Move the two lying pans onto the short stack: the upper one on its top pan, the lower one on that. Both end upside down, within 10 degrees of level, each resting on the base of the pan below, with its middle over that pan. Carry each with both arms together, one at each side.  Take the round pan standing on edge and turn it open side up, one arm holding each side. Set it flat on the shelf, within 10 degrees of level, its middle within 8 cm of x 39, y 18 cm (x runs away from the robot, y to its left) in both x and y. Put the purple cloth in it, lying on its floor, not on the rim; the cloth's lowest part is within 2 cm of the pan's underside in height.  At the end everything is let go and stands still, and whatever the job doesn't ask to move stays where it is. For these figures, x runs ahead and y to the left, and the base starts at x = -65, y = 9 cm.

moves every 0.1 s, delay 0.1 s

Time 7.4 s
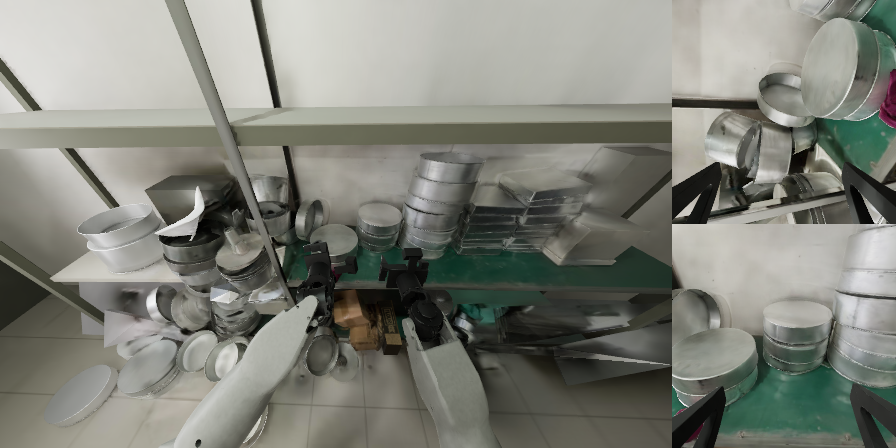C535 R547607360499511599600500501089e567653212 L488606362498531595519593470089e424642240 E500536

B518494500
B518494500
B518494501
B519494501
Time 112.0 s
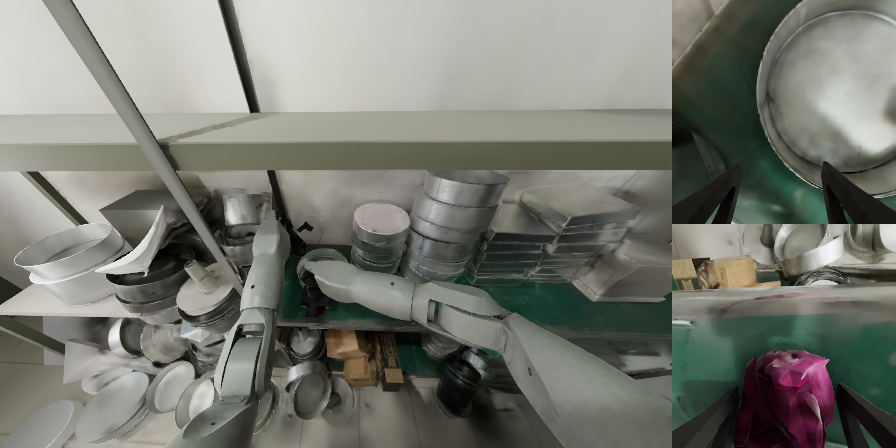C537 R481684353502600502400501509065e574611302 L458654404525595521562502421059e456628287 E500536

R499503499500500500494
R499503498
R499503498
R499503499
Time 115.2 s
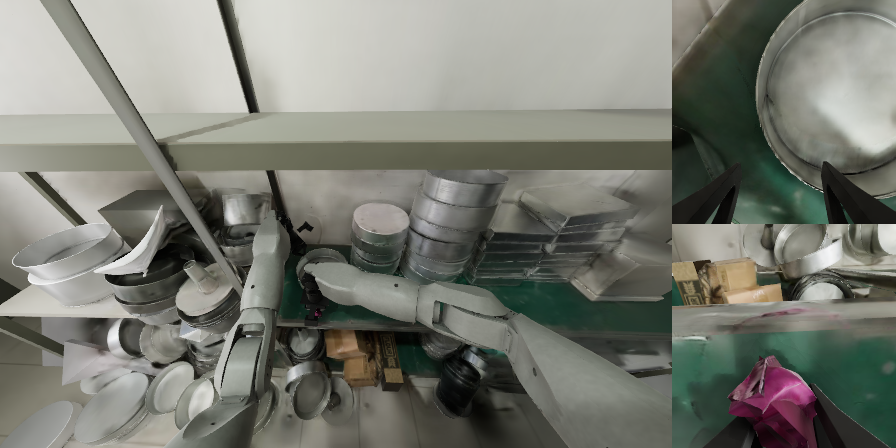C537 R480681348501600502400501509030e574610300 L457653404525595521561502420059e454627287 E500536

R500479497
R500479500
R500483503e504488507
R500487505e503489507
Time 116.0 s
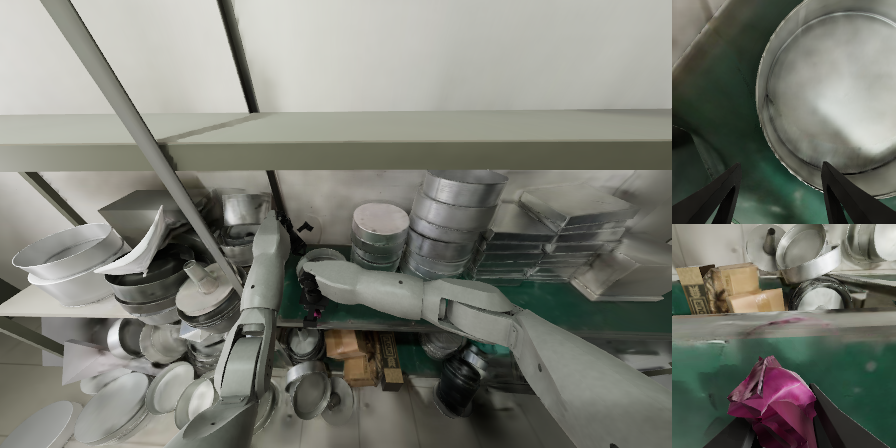C537 R480676345502600502400501509030e576608301 L457653404525595521561502420059e454627287 E500536

R500494503
R500496502
R501498501
hold
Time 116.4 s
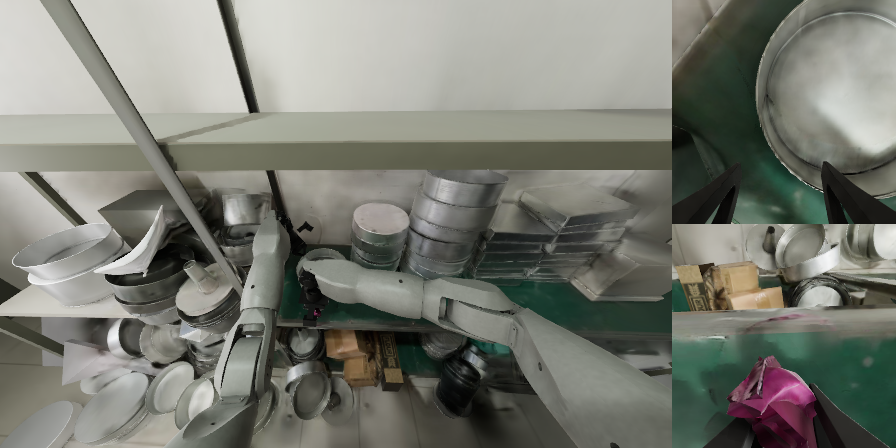C537 R480675346502600502400501509030e577607302 L457653404525595521561502420059e454627287 E500536

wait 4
R500493501
R500487502
R500475505
R501467508
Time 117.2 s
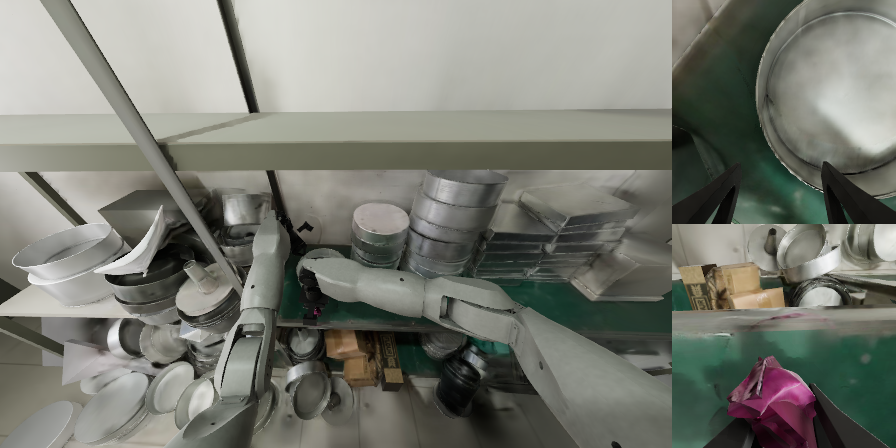C537 R480671346502600502400502509030e577604303 L457653404525595521561502420059e454627287 E500536

R502463513e505473514
R503463517e504469515
R505470530
R505481535
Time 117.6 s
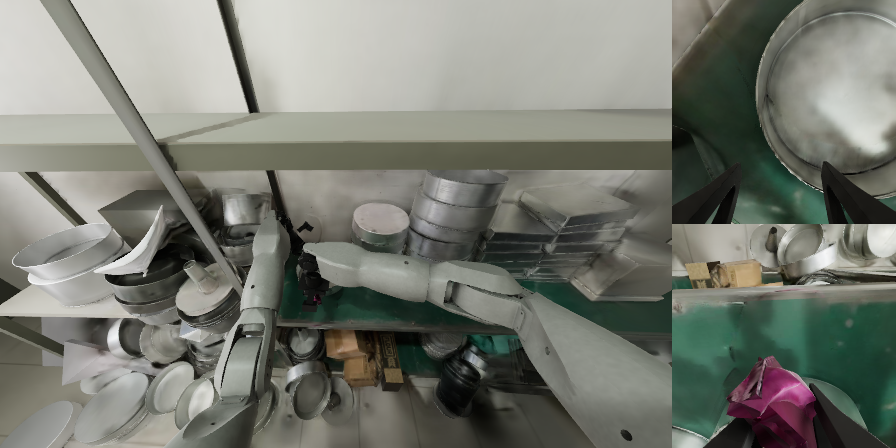C537 R481657352501600502400501508030e578597307 L457653404525595521561502420059e454627287 E500536

R505493527
R504499525499501501490e494486506
R501502529e489485507
R502499529
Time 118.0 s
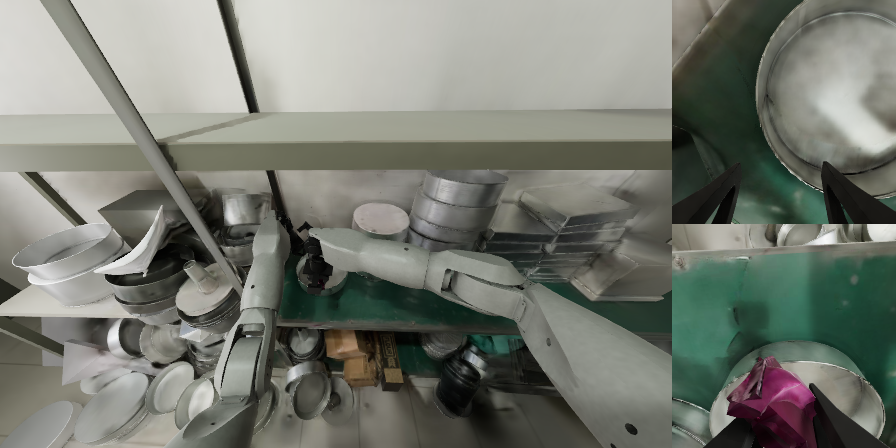C537 R484657363501600500400501509030e576592309 L457653404525595521561502420059e454627287 E500536

R502496531
R502499533
R500501527
R501503527
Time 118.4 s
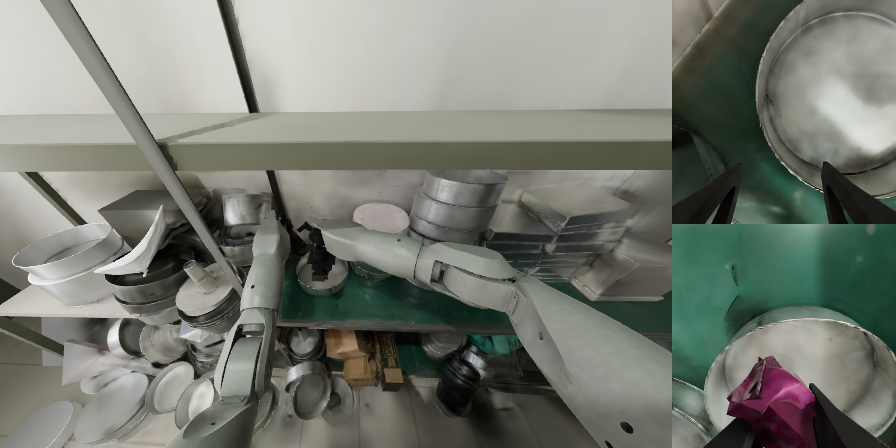C537 R487656376502600501401501510030e571589311 L457653404525595521561502420059e454627287 E500536

R502504532500500501490
R501504527
R500512520
R499521517
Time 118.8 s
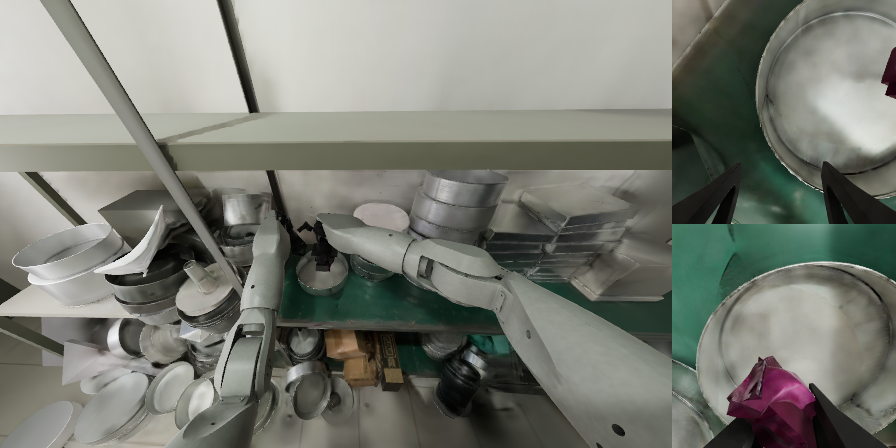C537 R488658386500600501401500510030e564588311 L457653404525595521561502420059e454627287 E500536

R498531509
R498536500
R498529494
R498524494
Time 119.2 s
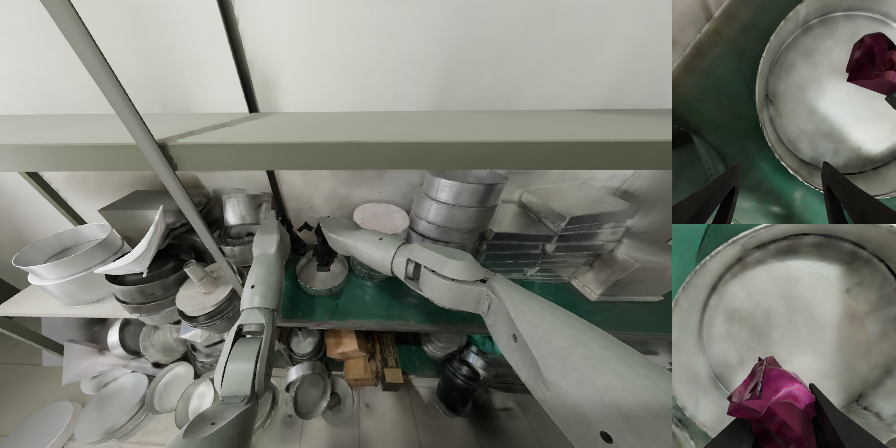C537 R488668389500600501401500511030e558590310 L457653404525595521561502420059e454627287 E500536

R498521497
R499514499
R498513497
R498515496
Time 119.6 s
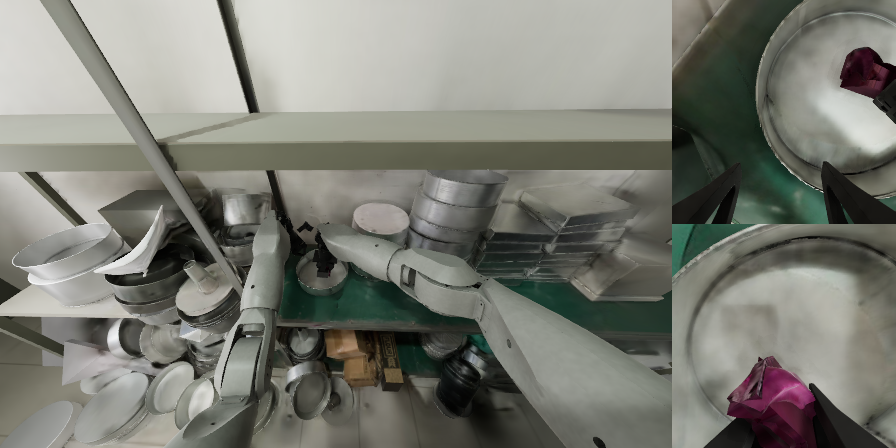C537 R488672389500600502401499511030e556593309 L457653404525595521561502420059e454627287 E500536

R499516496
R499515495
R498513496
R498511497
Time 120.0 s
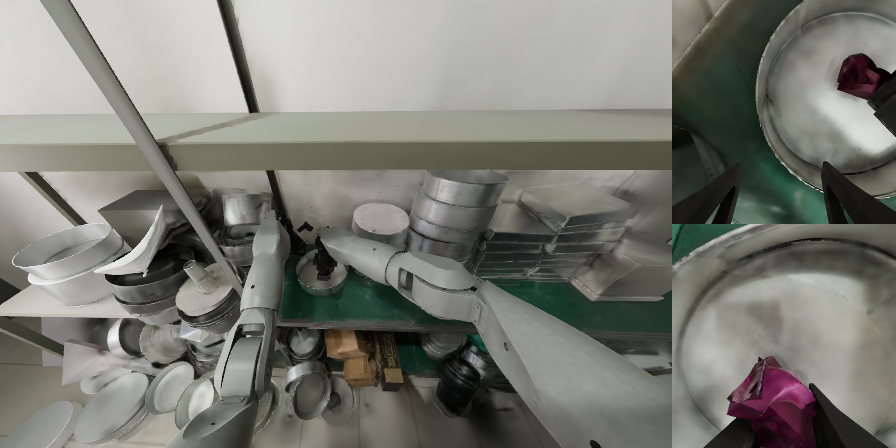C537 R488676388500600502401500511030e555595308 L457653404525595521561502420059e454627287 E500536

R499511497
R499509496
R499510496499500500505
R499510497e494509495
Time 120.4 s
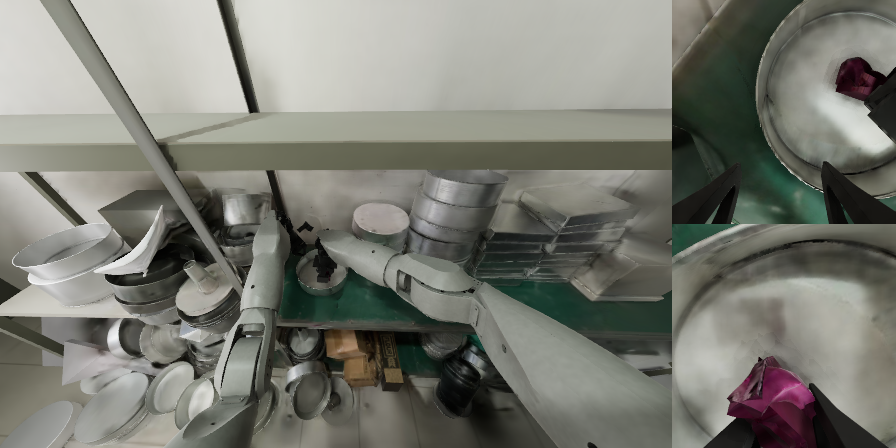C537 R488678388500600501401500511030e554596307 L457653404525595521561502420059e454627287 E500536

R498508497500500500516
R497508495499500500516
R499505497499500500530
R498503498500500500522
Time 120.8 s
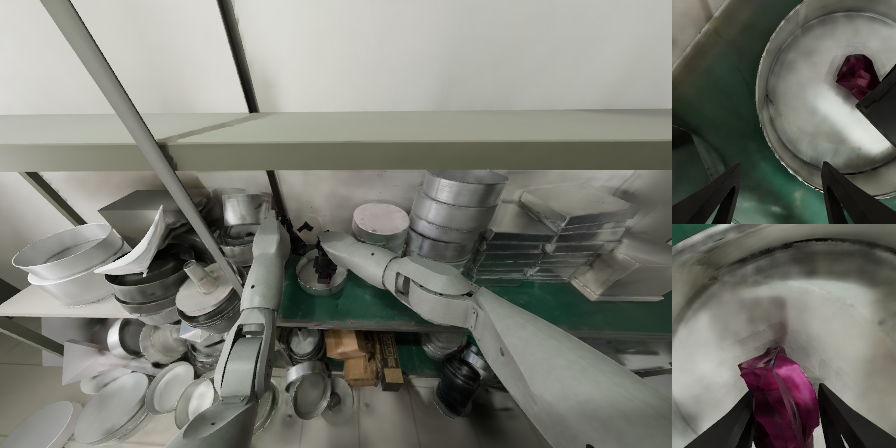C537 R488680388500600501401499511053e553597306 L457653404525595521561502420059e454627287 E500536

R499503497500500500522
R499503498500500500512
R499503498499500500506
R500502498
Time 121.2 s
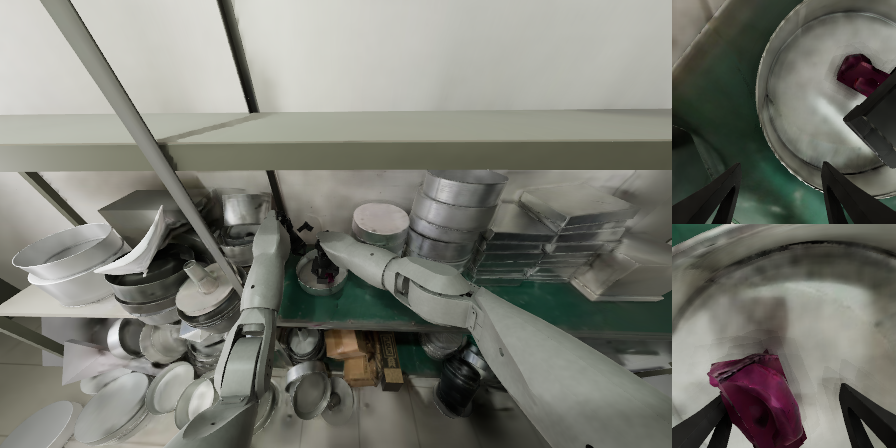C537 R487680387500600501401499511074e553597306 L457653404525595521561502420059e454627287 E500536

hold
hold
hold
hold
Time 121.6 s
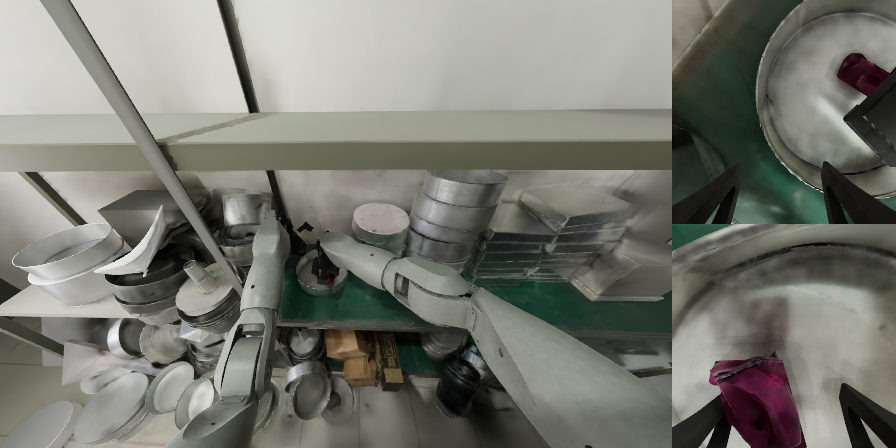C537 R488681387500600501401500511074e553598306 L457653404525595521561502420059e454627287 E500536

hold
hold
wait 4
R499494500
R500487500
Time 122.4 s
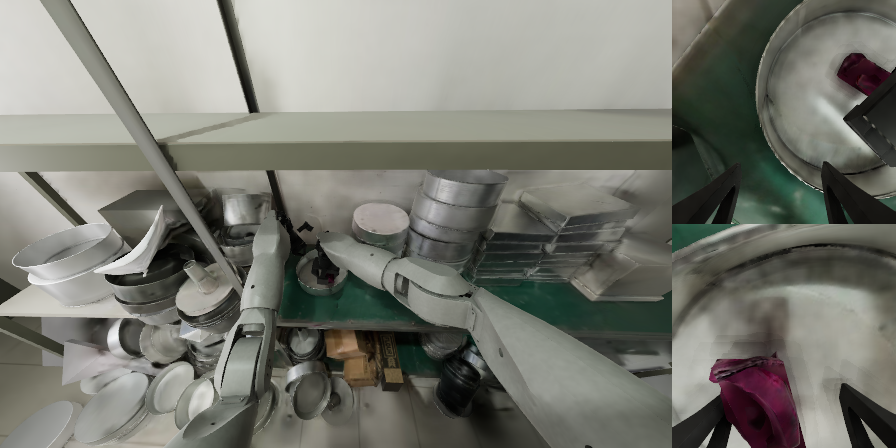C537 R488681387500600500401500511074e553597306 L457653404525595521561502420059e454627287 E500536

R499476501
R501468503
R503461506502500500505
R502460504502500500505
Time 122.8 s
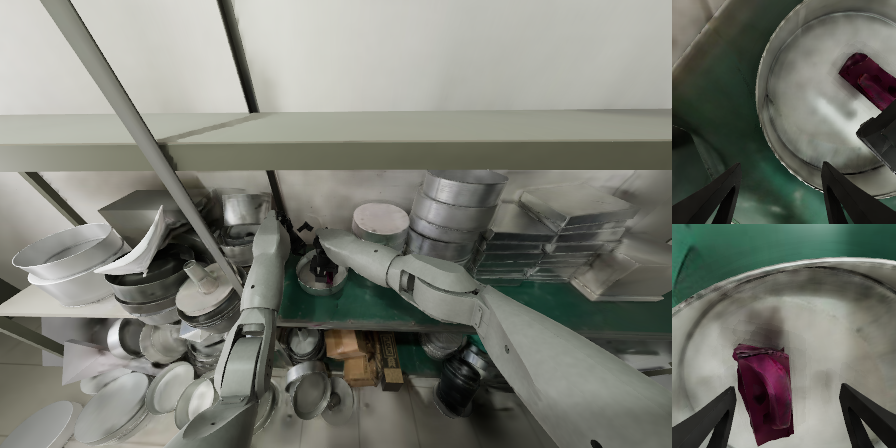C537 R487671385501600500401501510075e558595308 L457653404525595521561502420059e454627287 E500536

R501462495
R500463487
R499467480
R500471478
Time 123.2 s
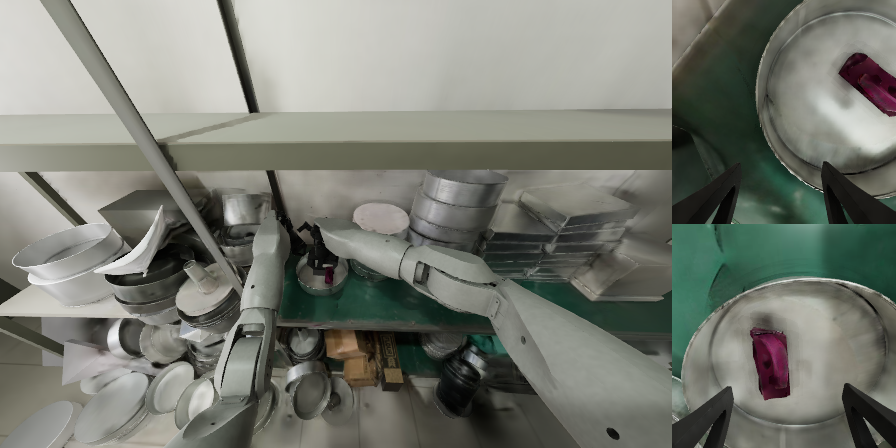C537 R486658380501600500401501510078e565591310 L457653404525595521561502420059e454627287 E500536

R500479482
R501484488e515488504
R501491495e509489504
R503492503
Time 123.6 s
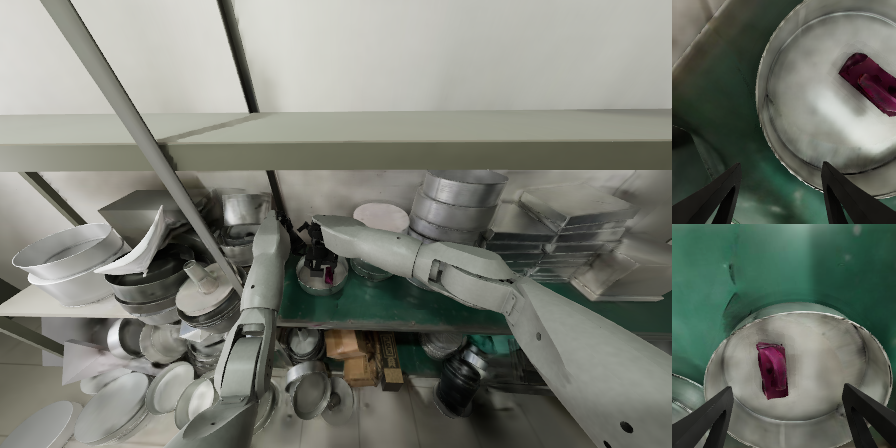C537 R486652373501600500401501510078e571589311 L457653404525595521561502420059e454627287 E500536

R500496503
R500498502
R500498502
R500498502
R500498502
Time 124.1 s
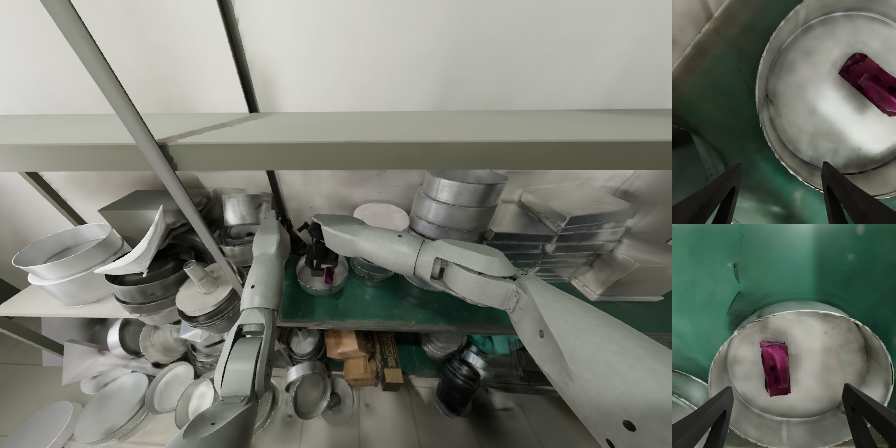C537 R486651374501600500401501510078e572588311 L457653404525595521561502420059e454627287 E500536

R500499502
hold
hold
hold
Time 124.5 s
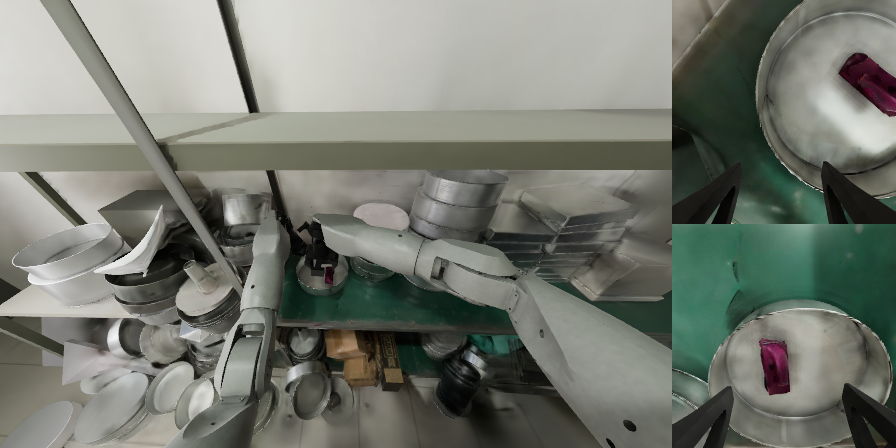C537 R486651374500600500401500510078e572587311 L457653404525595521561502420059e454627287 E500536

hold
hold
hold
hold
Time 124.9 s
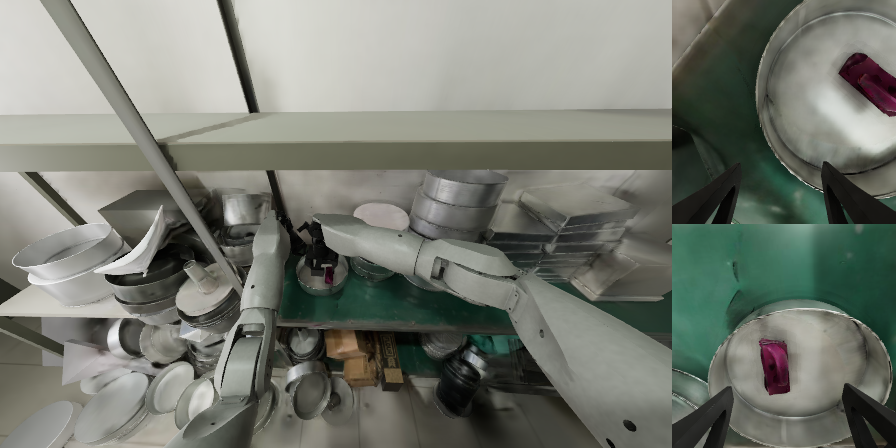C537 R486651374500600501401500510078e572587311 L457653404525595521561502420059e454627287 E500536

hold
hold
hold
hold
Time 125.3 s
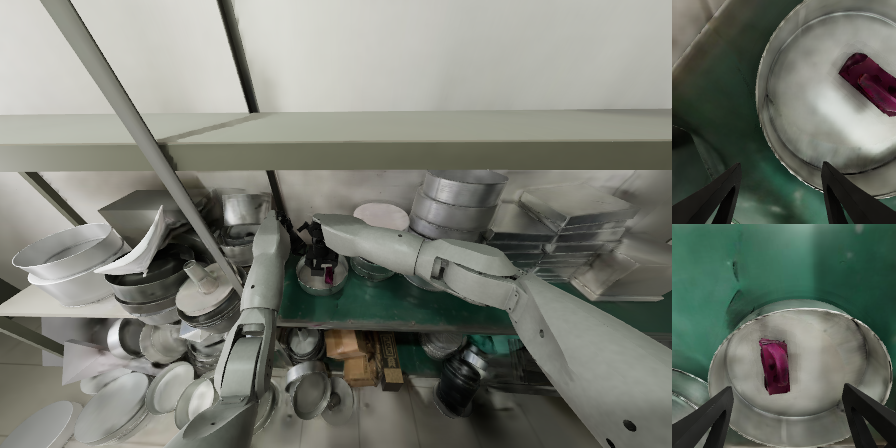C537 R486651374500600501401500510078e572587311 L457653404525595521561502420059e454627287 E500536

hold
hold
hold
hold
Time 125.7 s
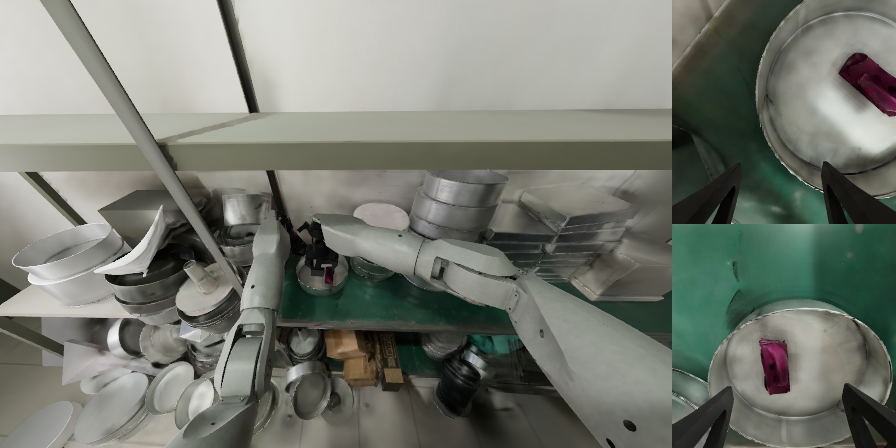C537 R486651374500600501401500510078e572587311 L457653404525595521561502420059e454627287 E500536

done
